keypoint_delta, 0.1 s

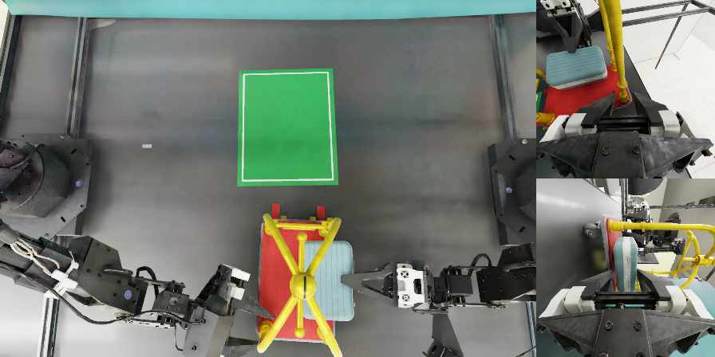R 102 584 -24, -99 12 3, -12 -99 0, 43. L -32 598 -99, 83 50 -26, -30 0 -95, 36. Camera 680, -4 97 23, 100 4 0

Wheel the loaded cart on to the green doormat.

R498499498493452501504537502 L501500500499498495501499504
